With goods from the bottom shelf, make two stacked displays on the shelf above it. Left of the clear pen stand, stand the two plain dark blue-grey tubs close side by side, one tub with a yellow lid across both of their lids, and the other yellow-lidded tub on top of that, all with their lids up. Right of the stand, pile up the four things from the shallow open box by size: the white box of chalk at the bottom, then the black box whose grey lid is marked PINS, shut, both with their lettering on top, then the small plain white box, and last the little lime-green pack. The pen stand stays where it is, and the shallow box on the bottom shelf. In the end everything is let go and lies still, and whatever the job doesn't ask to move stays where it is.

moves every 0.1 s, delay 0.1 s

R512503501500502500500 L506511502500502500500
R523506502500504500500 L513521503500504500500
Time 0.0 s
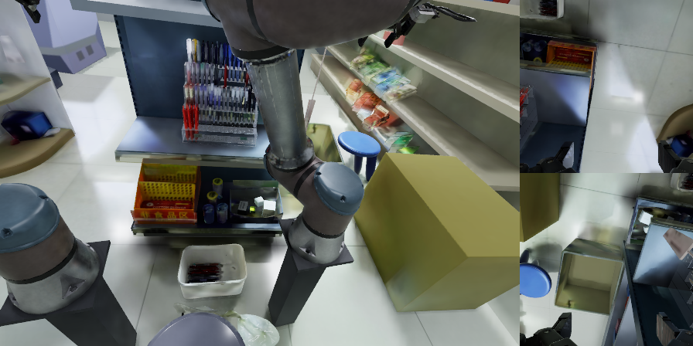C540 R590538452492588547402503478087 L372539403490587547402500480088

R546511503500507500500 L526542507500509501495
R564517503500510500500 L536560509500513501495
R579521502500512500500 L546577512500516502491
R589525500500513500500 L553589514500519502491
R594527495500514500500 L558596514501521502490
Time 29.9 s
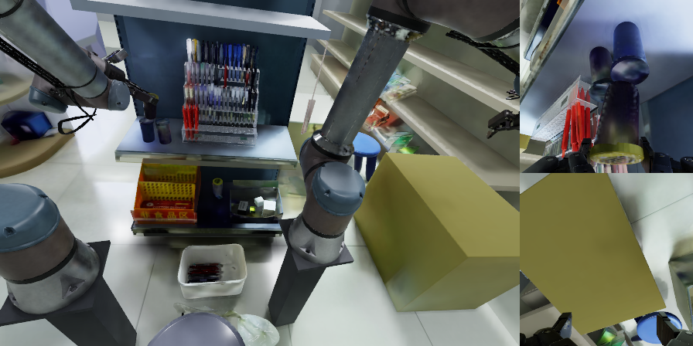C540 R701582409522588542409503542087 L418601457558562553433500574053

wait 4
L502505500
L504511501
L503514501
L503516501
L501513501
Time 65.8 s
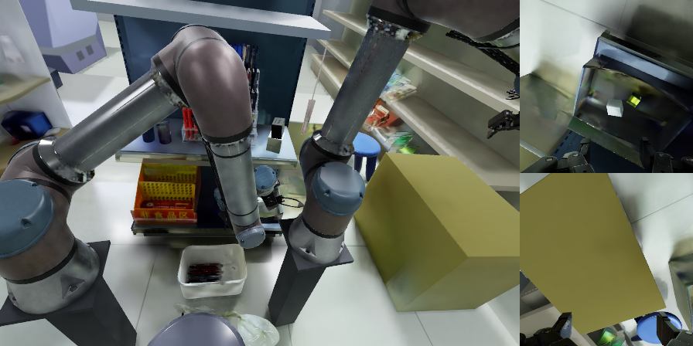C540 R701582409522588542409503542087 L524685435509578561413536466056

L501593566495490504500
L503587567494493510500
L505571557494495514500
L506557547495497515500
L505538532496498512500
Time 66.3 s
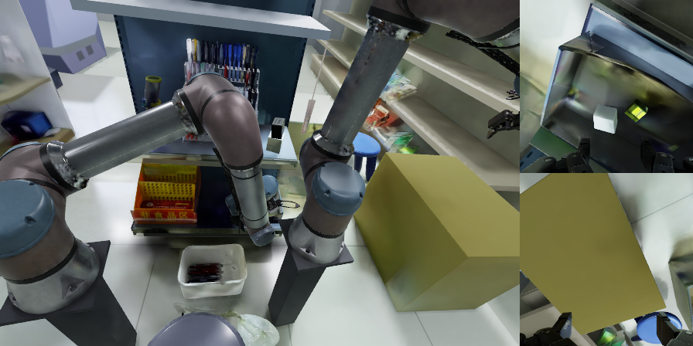C540 R701582409522588542409503542087 L525712454498581558417531454056

L504522520497499508500
L502511511498500505500
L501505505
L501502503
hold
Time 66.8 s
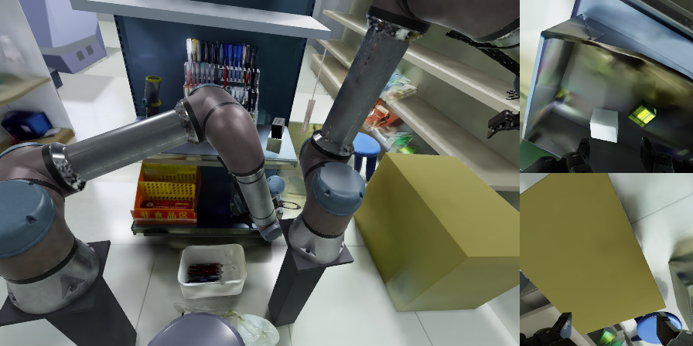C540 R701582409522588542409503542087 L526719460491582556415523453056

hold
hold
hold
L502507506499500505500
L504514511498500510500
L506523518497500516500
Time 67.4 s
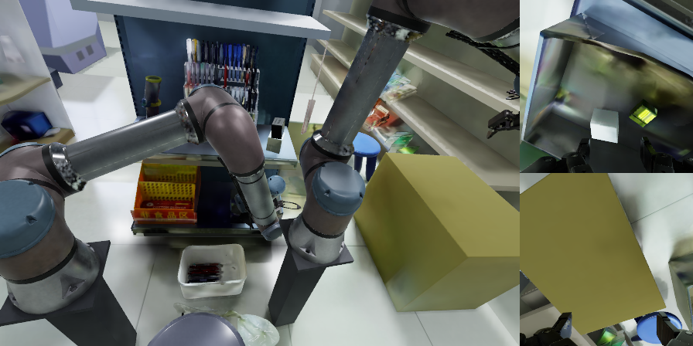C540 R701582409522588542409503542087 L526720460490583555414521453056

L508530523495500521500
L505533525496500519500
L502535526496500516500
L497533523498500510500
L494530521499500506500
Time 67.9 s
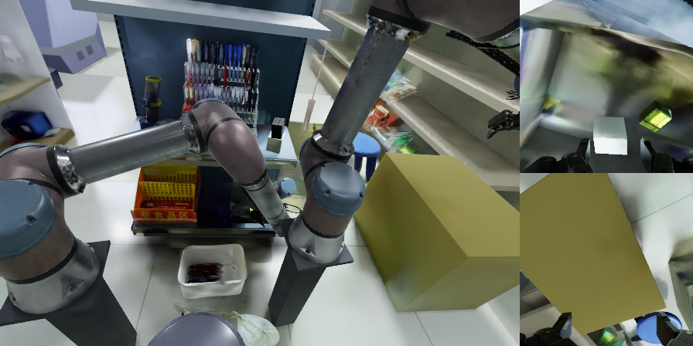C540 R701582409522588542409503542087 L528729467475581552412504452056

L494522515499500503500
L496514510
L497508505500500501460
L499504502500500500460
L499502501500500500460
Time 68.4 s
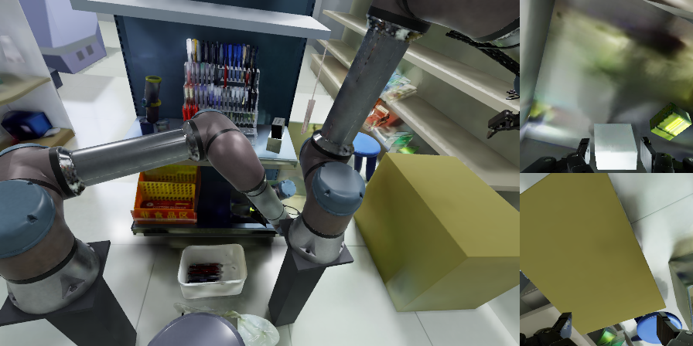C540 R701582409522588542409503542087 L527735471472581552412500452056

hold
L500500500500500500460
L500500500500500500460
L500500500500500500460
L501491498501500499460
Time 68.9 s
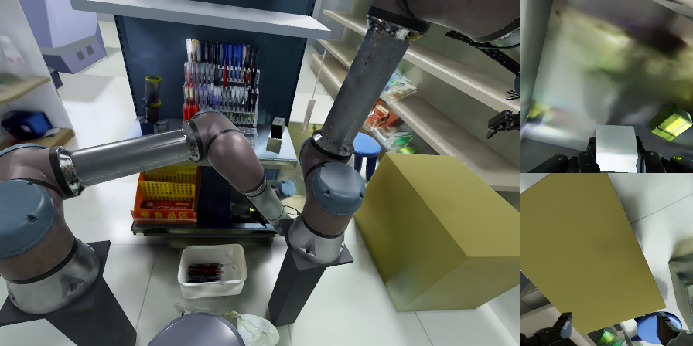C540 R701582409522588542409503542087 L527735471472581552412500452040

L501481496
L498462488507502490490
L497443481513503482490
L493427465516503473490
L488417450517503468490
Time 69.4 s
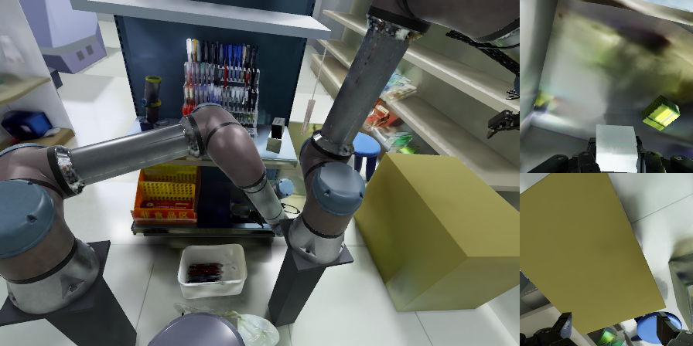C540 R701582409522588542409503542087 L526729469477580555412507453040

L489410436515502470490
L491406425513502474490
L496402421509505483490
L499400421507508491490
L502396426504514500490
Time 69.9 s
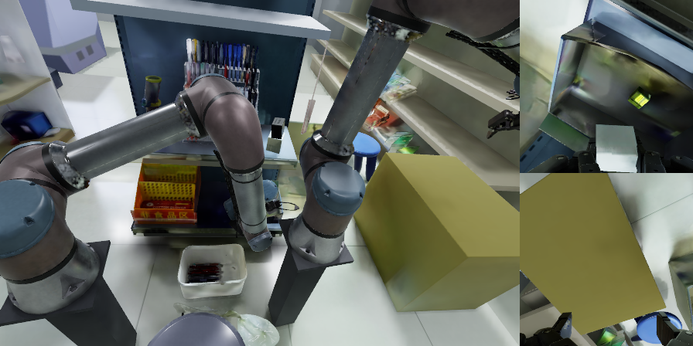C540 R701582409522588542409503542087 L523703450501574567416537459040

L503392432502519506490
L504387441500524512490
L503383449499527515490
L502380464498529516490
L502377476498529516490
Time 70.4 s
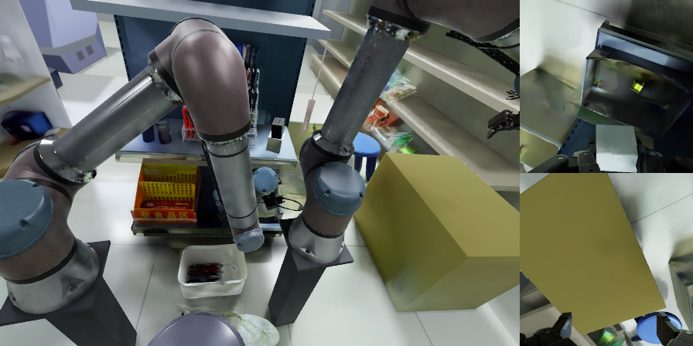C540 R701582409522588542409503542087 L525671431509573567408532478040

L501377496498527514490
L500377512499526513490
L501380529500522511490
L502381541500520509490
L506386554501517507490
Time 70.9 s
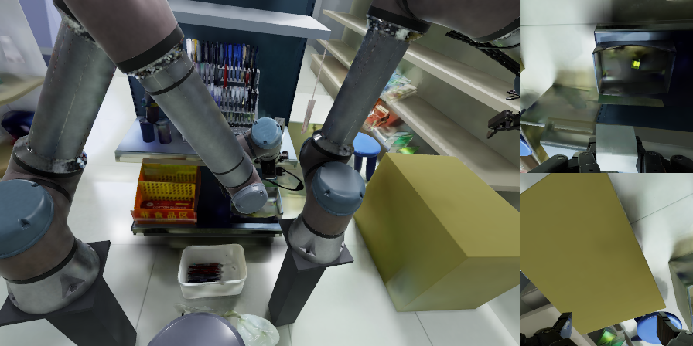C540 R701582409522588542409503542087 L526635431516576562402517504040

L509390564501516506490
L513413574501514505490
L517434582502513505490
L517463574502511504490
L516487563502509504490
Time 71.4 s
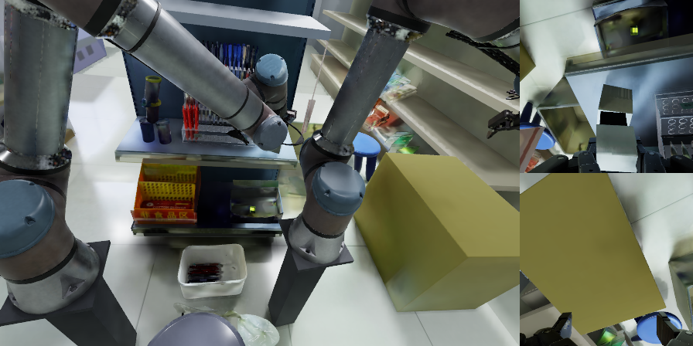C540 R701582409522588542409503542087 L529606450521577560403511520040

L512499543501506502490
L508503527500504501490
L504502514
L502501507
L501500503
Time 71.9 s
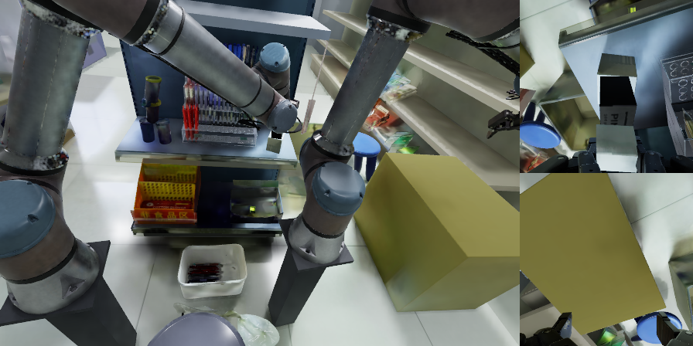C540 R701582409522588542409503542087 L533605463523577559404508526040

hold
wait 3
L500503501501496500490
L499507501500493500490
L499511501500493500490
L499514500500494500490
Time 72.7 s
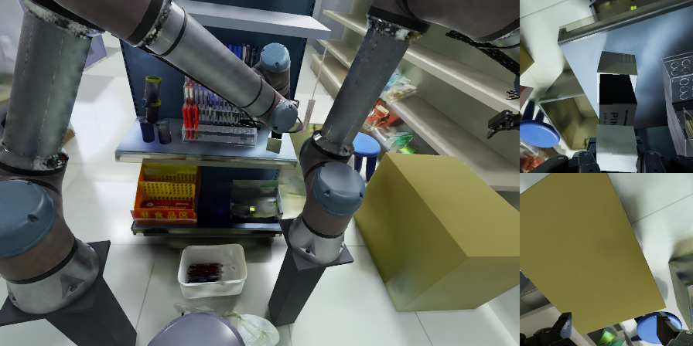C540 R701582409522588542409503542087 L533605464522577560403508524040

L499512500500496500490
L500508499
L500505499500499500519
L499504499500499500519
L499503499500500500519
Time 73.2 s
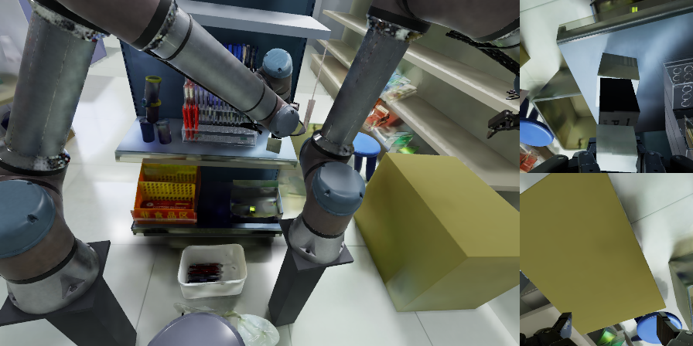C540 R701582409522588542409503542087 L533608464520577561402509520040

L499502499500500500519
L499502499500500501518
hold
hold
L499502499
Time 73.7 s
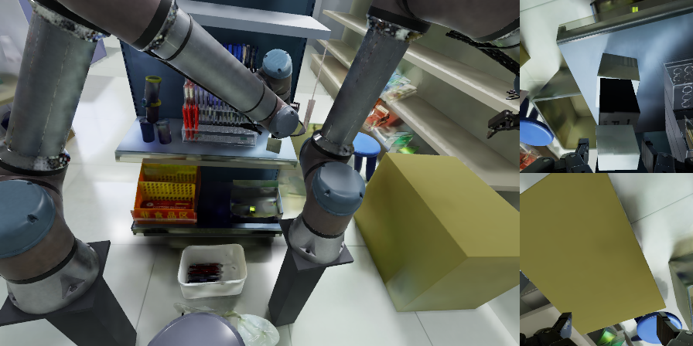C540 R701582409522588542409503542087 L533608464519577561402509520059

hold
hold
L498491492
L496482485
L492473470
L488467458501499499500
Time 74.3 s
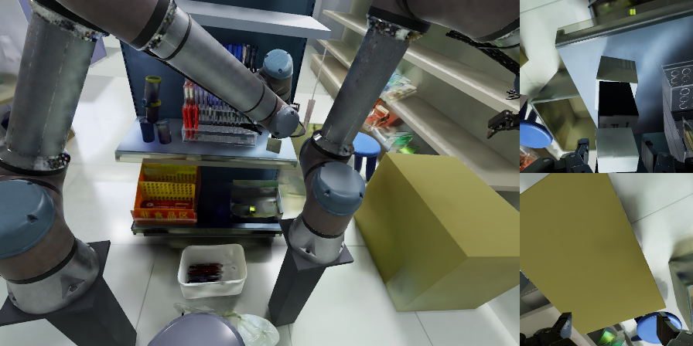C540 R701582409522588542409503542087 L532607462519577561402507520059

L486493444501497499493
L484521434502495499493
L485552433502494499489
L486574434502493498489
L488590440502492498491
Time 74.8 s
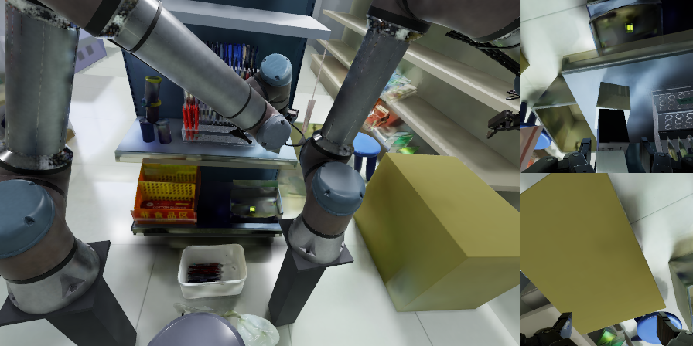C540 R701582409522588542409503542087 L528609446517576562402507517053

L489600444501491498493
L491607453501490498495
L492610460501490497500
L493613473502490497500
L493616483502490498500
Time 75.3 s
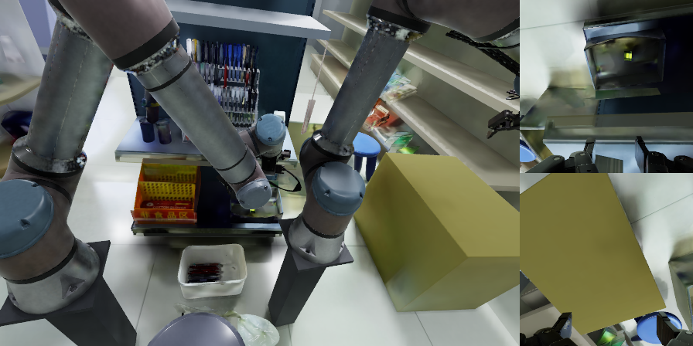C540 R701582409522588542409503542087 L525639430512575565401509508045

L492617496502491498500
L492619505502492498500
L492618516501494499500
L492617524500495499500
L491614534498498500500
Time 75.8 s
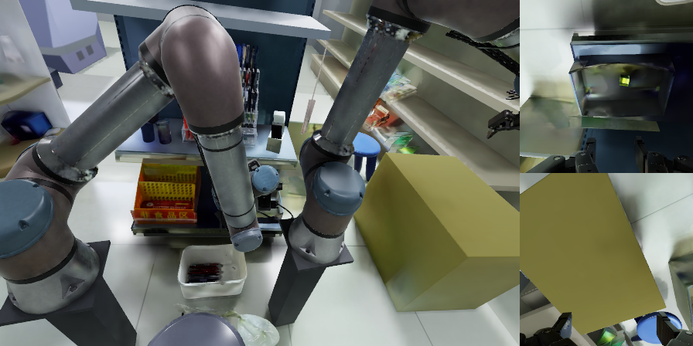C540 R701582409522588542409503542087 L524674429508574567401510500044

L491611540496500502500
L491603546494503503500
L491596549492506504500
L492578544492507504500
L493563538492507504500
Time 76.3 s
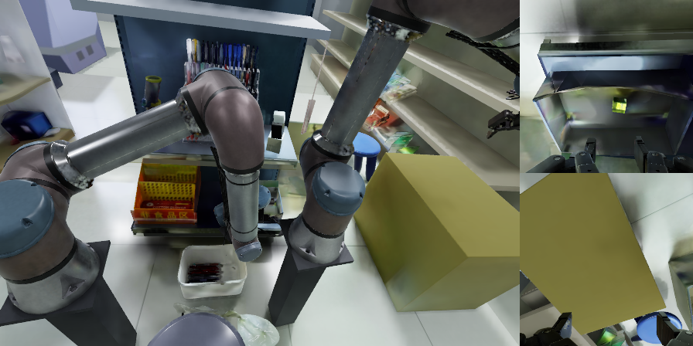C540 R701582409522588542409503542087 L521706441506577563400507500044

L496542526494505503500
L497526517496503502500
L499514509
L499506505
L500503503
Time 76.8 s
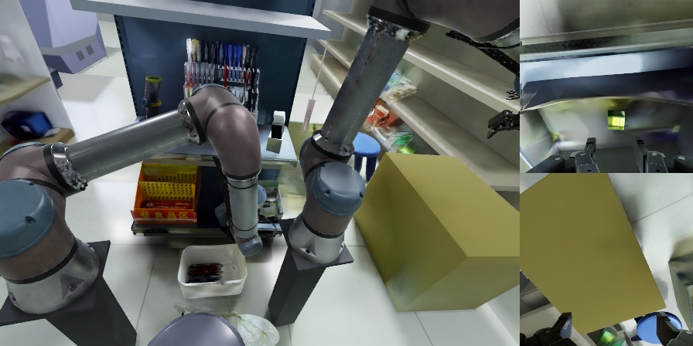C540 R701582409522588542409503542087 L520719448506581559400504505044

hold
hold
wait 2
L500511507500501501500
L499522513
L498535520500502503500
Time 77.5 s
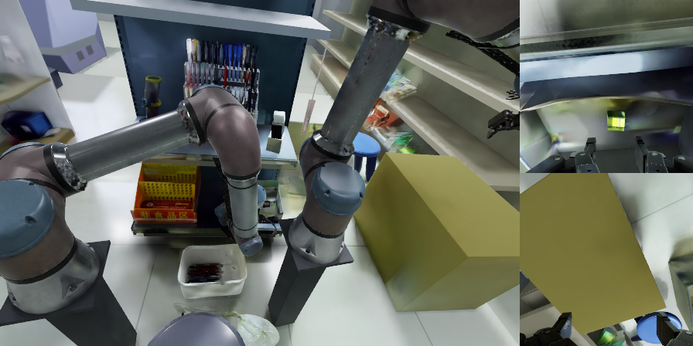C540 R701582409522588542409503542087 L520720449506581558400504505044

L497545526501503504500
L498546527501502504500
L499543527500502503500
L499531520
L499520513
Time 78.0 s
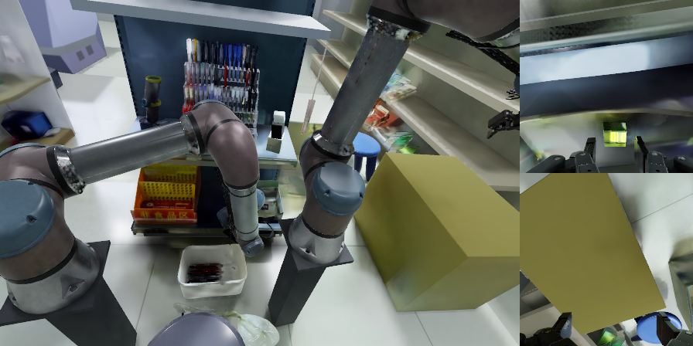C540 R701582409522588542409503542087 L519732456505581559400501507044

L500511507500500501460
L500506504500500500460
L500503502500500500460
hold
L500500500500500500468
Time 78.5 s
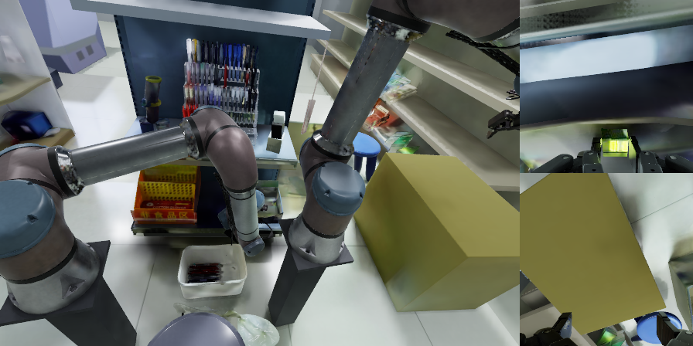C540 R701582409522588542409503542087 L519736459505581558400500508029

L500500500500500500474
L500500500500500500474
L500491497501500500474
L500482495
L501462484503497498490
L504444475506495497490
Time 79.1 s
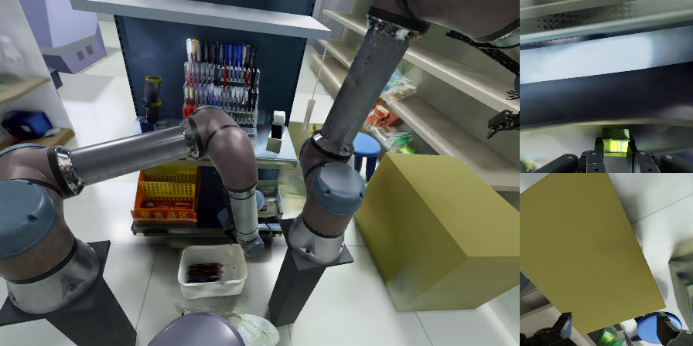C540 R701582409522588542409503542087 L519735458504581558400500508026

L507425460508493495490
L509412449510492494490
L510402442511493494490
L510396438510495494490
L510391442508498495490
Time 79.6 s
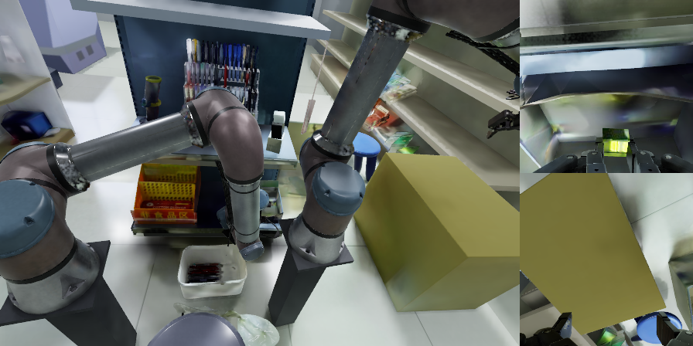C540 R701582409522588542409503542087 L521714447504576565400503501026

L509387446505501497490
L508383453502503498490
L507380459499505500490
L506378468497507500490
L506376474496508501490
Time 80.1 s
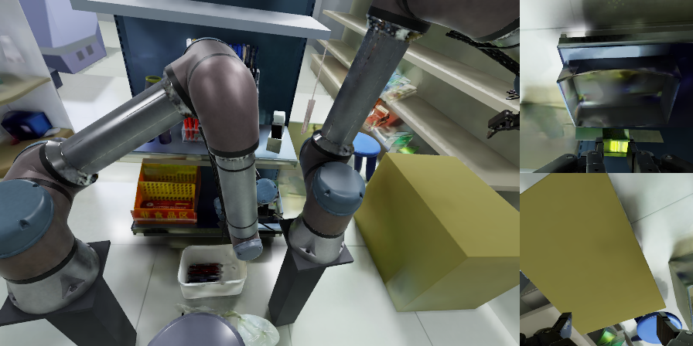C540 R701582409522588542409503542087 L524680431506573568400506503026

L505376487496509501490
L504375498496510501490
L503377513497510500490
L501379526497510500490
L502381538498509500490
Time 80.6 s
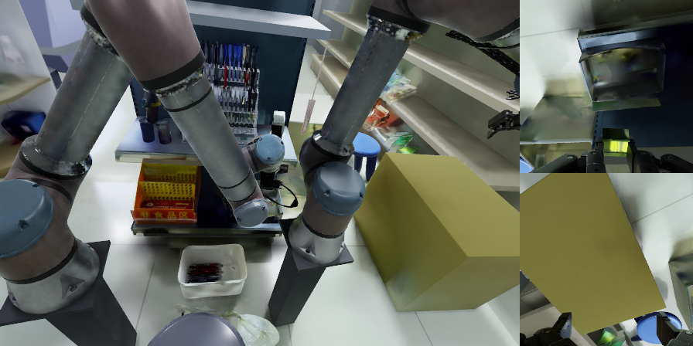C540 R701582409522588542409503542087 L526644428512576564401506512026

L504382547498508499490
L505386555499508498490
L506388561499507498490
L509407569500507498490
L512424576500507498490
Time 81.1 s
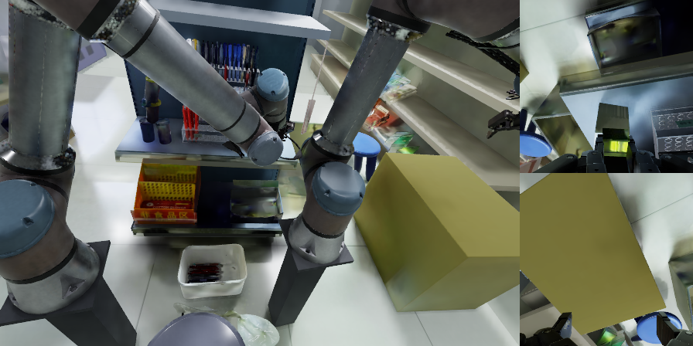C540 R701582409522588542409503542087 L528610443518577561402507520026

L513455568500506499490
L513481559500505499490
L509496540500503500490
L506502525
L503502513
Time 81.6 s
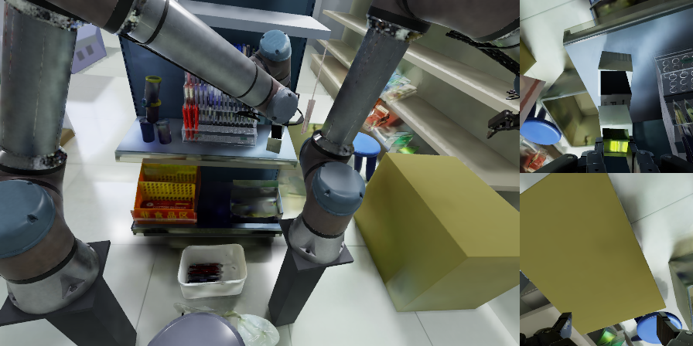C540 R701582409522588542409503542087 L531597461522577560404508526026

L502501506
L501500503
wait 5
L501504499501501500490
L501508499502502500490
L501511499
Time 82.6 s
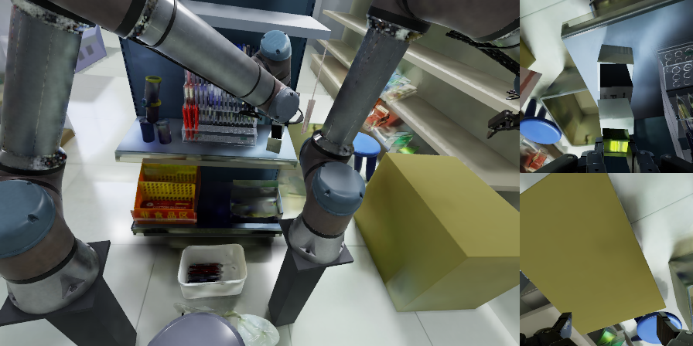C540 R701582409522588542409503542087 L532598464523577560404508526026

L500513498
L500510499
L499507499
L499505499500500500519
L499504499500500500519
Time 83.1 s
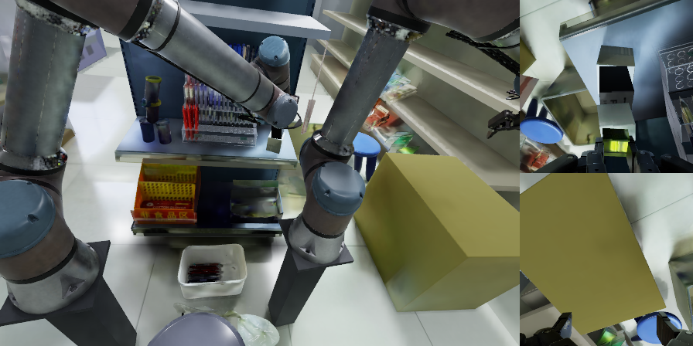C540 R701582409522588542409503542087 L533600464524576561404508528026

L499503499500500500519
L499502499500500500519
L499502499500500501517
L499502499
hold
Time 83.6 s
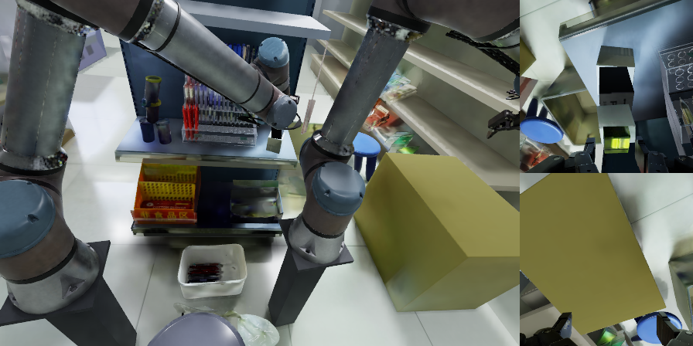C540 R701582409522588542409503542087 L532600464524576561404508528045

L500502499
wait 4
L497492493
L495483486
L491471467502500501516
L487461451504500501516
L485459438506500502535
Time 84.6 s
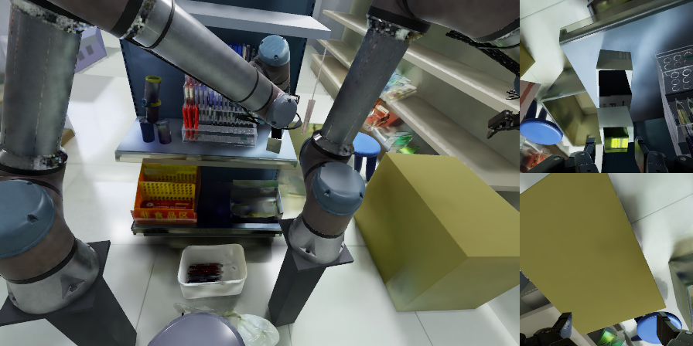C540 R701582409522588542409503542087 L531598460523576561404506528045

L484460430508500503535
L486467436508500503533
L488473445507499503527
L491481462505499502516
L494488476503499501508
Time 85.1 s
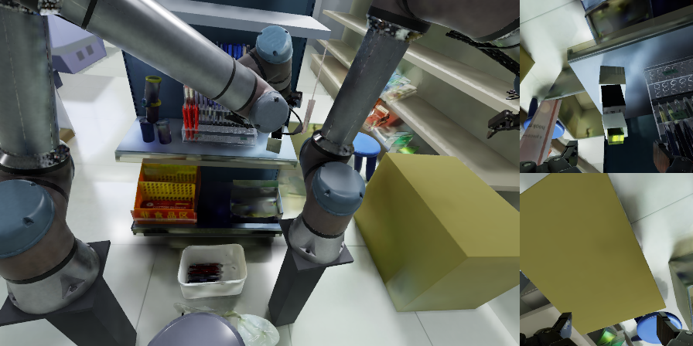C540 R701582409522588542409503542087 L527588442520572566404501528082

L496493487
L498496494
L498497497
L499498499
L499498500
